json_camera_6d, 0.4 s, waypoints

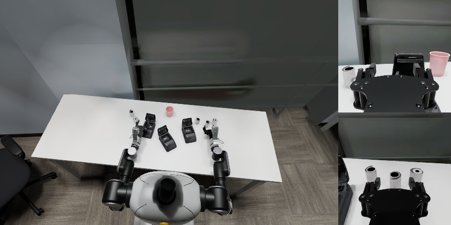R 310 113 1472, -4 -67 74, 100 -1 5, 60. L -196 75 1450, 21 -81 54, 98 19 -10, 66. Camera 1349, 3 -56 -83
{"right": {"position": [0.310, 0.113, 1.472], "rotation": [0.021, -0.743, -0.669, 0.999, -0.013, 0.046], "gripper": 0.060}, "left": {"position": [-0.196, 0.075, 1.450], "rotation": [0.017, -0.554, -0.832, 0.977, 0.185, -0.103], "gripper": 0.066}}

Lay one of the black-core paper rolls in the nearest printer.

{"right": {"position": [0.308, 0.095, 1.520], "rotation": [0.021, -0.742, -0.670, 0.999, -0.013, 0.046], "gripper": 0.060}, "left": {"position": [-0.196, 0.075, 1.450], "rotation": [0.017, -0.554, -0.832, 0.977, 0.185, -0.103], "gripper": 0.066}}
